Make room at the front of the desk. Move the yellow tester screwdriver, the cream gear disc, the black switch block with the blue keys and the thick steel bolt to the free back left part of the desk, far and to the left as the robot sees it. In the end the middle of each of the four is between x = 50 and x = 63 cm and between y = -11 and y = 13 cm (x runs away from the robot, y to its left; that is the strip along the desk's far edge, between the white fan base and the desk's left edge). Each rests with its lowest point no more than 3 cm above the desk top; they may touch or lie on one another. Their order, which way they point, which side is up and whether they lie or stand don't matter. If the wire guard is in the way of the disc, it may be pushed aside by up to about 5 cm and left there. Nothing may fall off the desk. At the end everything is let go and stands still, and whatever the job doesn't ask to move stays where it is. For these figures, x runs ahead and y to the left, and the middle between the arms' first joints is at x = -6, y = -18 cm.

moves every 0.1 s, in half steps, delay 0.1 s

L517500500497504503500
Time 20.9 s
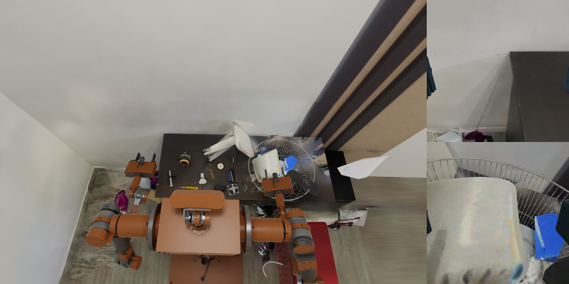C562 R589825371505537593596472506088e601803225 L395822396505537593600498495088e386816253

R504504501 L535502495493508504500
R504504501 L572502495487518507500
L603500491482526513500
L622500492479530516500
L629504494476534516500
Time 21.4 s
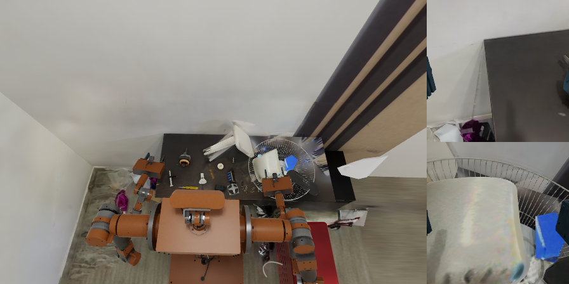C562 R589825371505537593596472506088e601803225 L416824394517552584597506477088e386817264

L631506494476536516490
L631506494478534514490
L631508494478534514490
L631508494476534516493
L633508495476534516491
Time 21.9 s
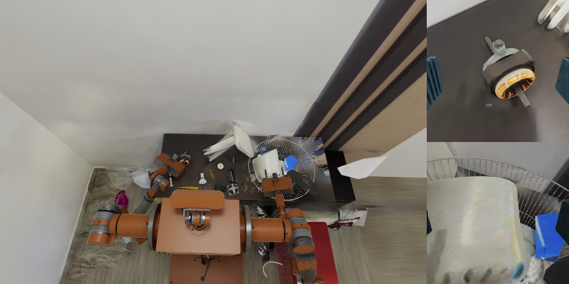C562 R589825371505538593596472506088e601803225 L451828392531574560583510445075e396818292

L631506497478536514493
L631508494476536516491
L631506494476534516493
L631508494478534514492
L630514492478532514494
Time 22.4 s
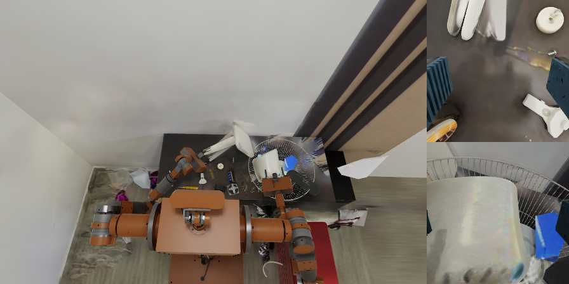C562 R589825371505538593596472506088e601803225 L487833390532590528559504419062e417809318

L613528495485522510500
L598542497492516506500
L555544495494508503500
L520536497e496496507
L504520496e490500507
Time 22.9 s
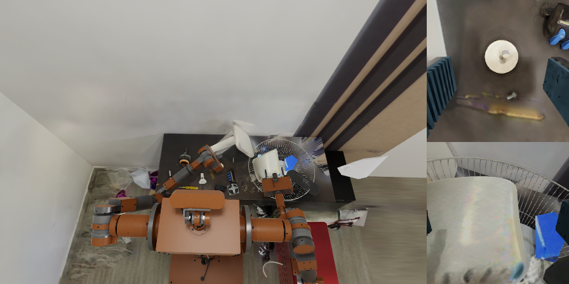C562 R589825371505538593596472506088e601803225 L507843390531594517549500413060e431800327

L500504497
hold
L503500497
L501500496
L503498494
hold
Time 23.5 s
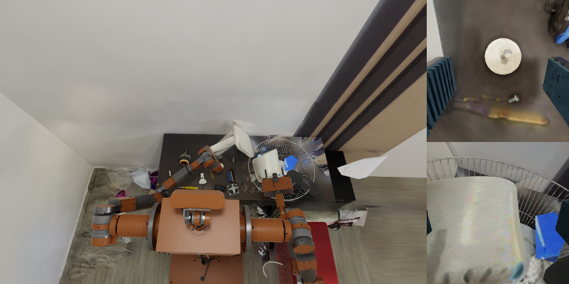C562 R590825371505538593596472506088e601803225 L506844390530594517549500413060e429800328

hold
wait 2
L507516501
L513534501
L514552500
L517564503
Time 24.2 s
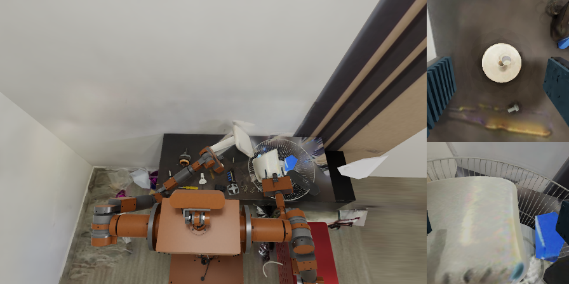C562 R590825371505538593596472506088e601803225 L509850391531594517549500413060e430800327

L510550501
L504530501
L501518501499500501488e493498510
L501508499500500500488e493498510
L499504501501500501460
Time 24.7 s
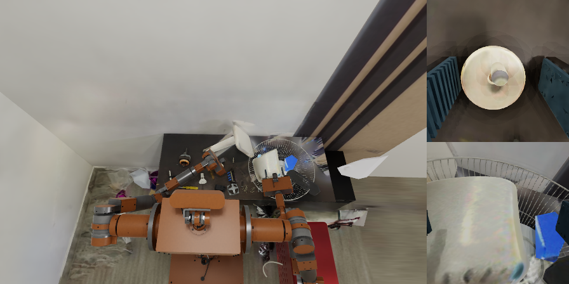C562 R590825371505538593596472506088e601803225 L511859391530594516548500412050e430800327

L500502500500500500460
L501498501500500500461
L500500500500500500461
L500500500500500500461
L499488499
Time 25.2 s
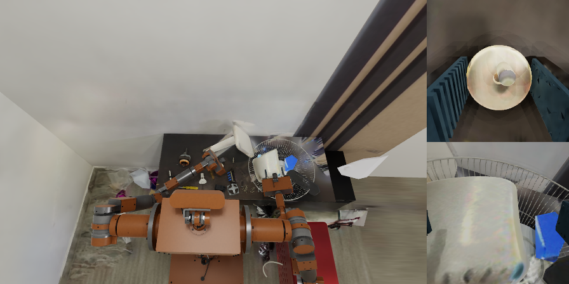C562 R590825371505538593596472506088e601803225 L511859391530594517548500412040e429800328

L497476500
L485462504
L475450509
L478462512
L485476510
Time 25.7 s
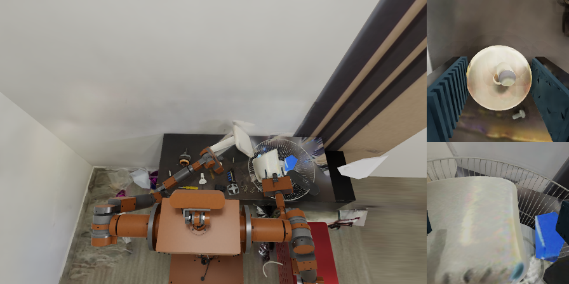C562 R590825371505538593596472506088e601803225 L507849392530594516548500412040e428800329

L492488506
L499498501
hold
hold
L490488507
L483478514500496500490
